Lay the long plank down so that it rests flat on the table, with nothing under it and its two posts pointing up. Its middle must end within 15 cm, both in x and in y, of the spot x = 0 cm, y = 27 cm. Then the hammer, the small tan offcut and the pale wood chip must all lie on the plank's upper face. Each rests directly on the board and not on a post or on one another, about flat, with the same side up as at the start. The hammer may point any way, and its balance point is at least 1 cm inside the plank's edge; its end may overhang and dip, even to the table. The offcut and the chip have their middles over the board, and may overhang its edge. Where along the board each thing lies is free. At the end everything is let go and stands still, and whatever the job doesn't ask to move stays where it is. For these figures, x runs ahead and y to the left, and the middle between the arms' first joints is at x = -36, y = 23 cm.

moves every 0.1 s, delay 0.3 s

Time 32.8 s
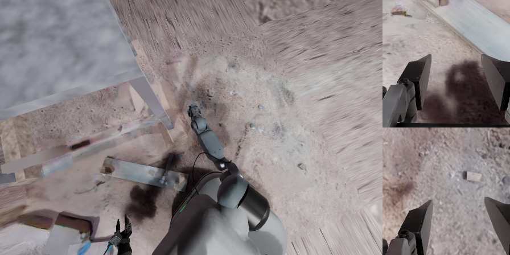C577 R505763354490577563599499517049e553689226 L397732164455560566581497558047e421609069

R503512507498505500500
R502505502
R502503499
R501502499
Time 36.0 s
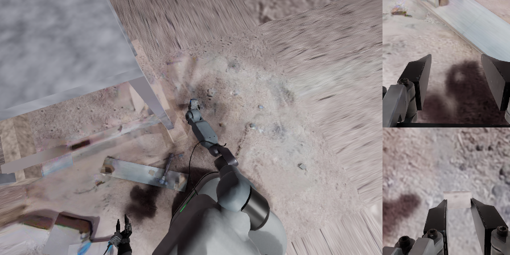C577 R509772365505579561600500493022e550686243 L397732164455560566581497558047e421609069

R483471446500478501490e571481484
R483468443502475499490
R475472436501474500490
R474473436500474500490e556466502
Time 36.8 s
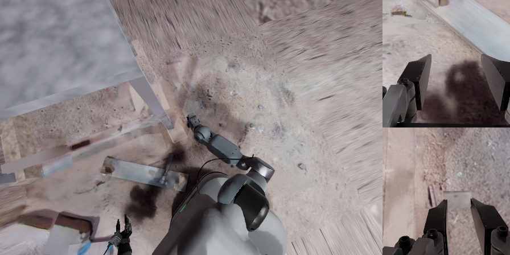C577 R497754326471579554588500547022e589674233 L397732164455560566581497558047e421609069

R457496441500474500490e506481539
R455499442499475500490e497486544
R452502447500475500490
R450504448500475500490
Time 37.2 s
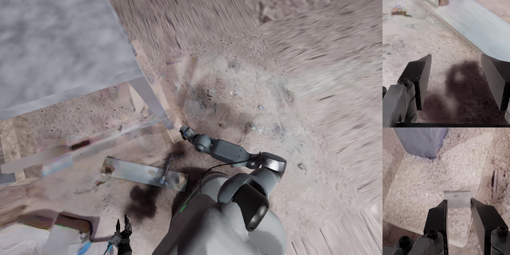C577 R482750301454579540565500576022e598665241 L397732164455560566581497558047e421609069

R450508451500476500490
R449510454500476500490e464510533
R449512455500476500490e457511534
R449512458501476500490
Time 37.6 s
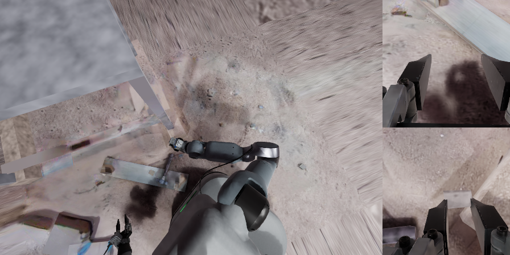C577 R463751278443579521534500594022e592664254 L397732164455560566581497558047e421609069

R448514458500476499490
R447515458500476499490
R448516462501475500490
R449518462501474500490e430502522
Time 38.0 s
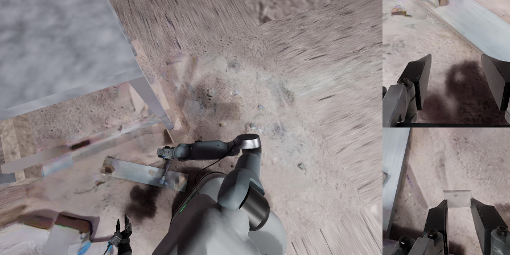C577 R442755258439579499499500600022e574669265 L397732164455560566581497558047e421609069

R450522464501473499490e422498518
R450524466501471499490
R458533472501477499490
R465540481502484499490
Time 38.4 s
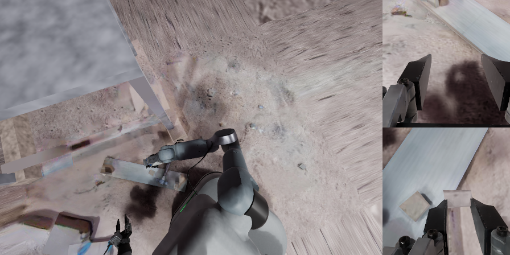C577 R420761239443578476462500592022e548673271 L397732164455560566581497558047e421609069

R482543490502493498490
R491538499
R500530505
R502522503
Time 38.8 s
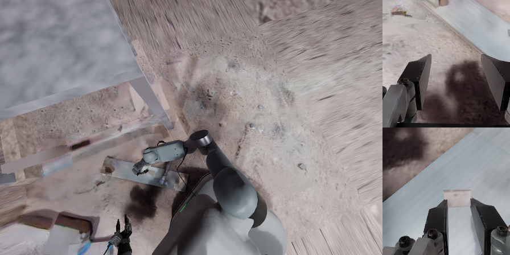C577 R403772224452578460435500576021e520673269 L397732164455560566581497558047e421609069

R502512503501500499524
R502506502500500499524
R501502502500500500520
R500501502500500500506
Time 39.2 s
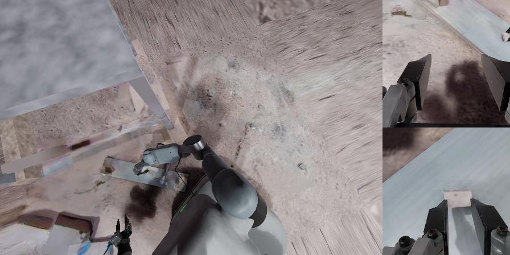C577 R402782224453579461435500576023e513674263 L397732164455560566581497558047e421609069

hold
hold
hold
hold
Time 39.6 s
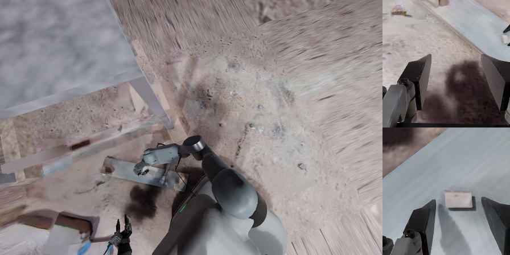C577 R402783224453579461435500576044e513674263 L397732164455560566581497558047e421609069

R500487501
R501475500
R502456503
R504444503
R508440507
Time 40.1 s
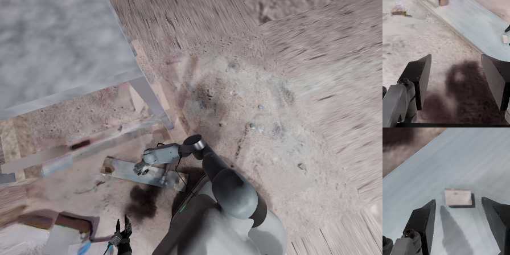C577 R403779225454580461435500576044e516673266 L397732164455560566581497558047e421609069

R511443507
R510457507
R506468504
R504483500
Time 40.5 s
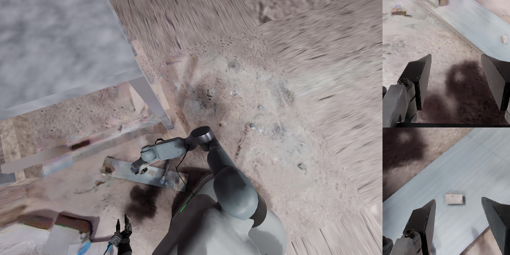C577 R407758229454580461436500577044e524669275 L397732164455560566581497558047e421609069

R501494500
hold
hold
hold
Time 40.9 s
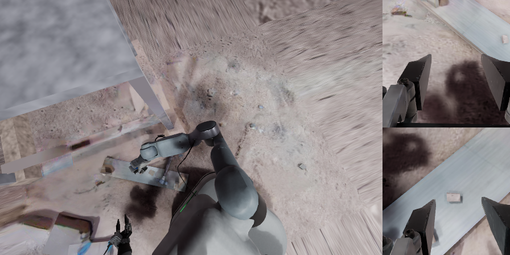C577 R408750230453579461435500576044e529666280 L397732164455560566581497558047e421609069

hold
hold
hold
hold
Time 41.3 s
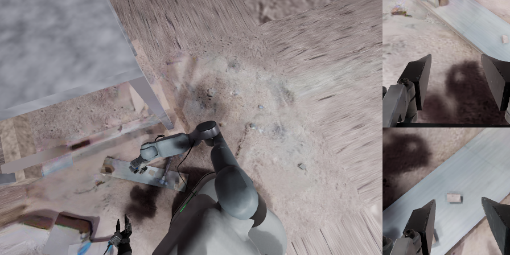C577 R408750230453579461435500576044e529666280 L397732164455560566581497558047e421609069

hold
hold
hold
hold
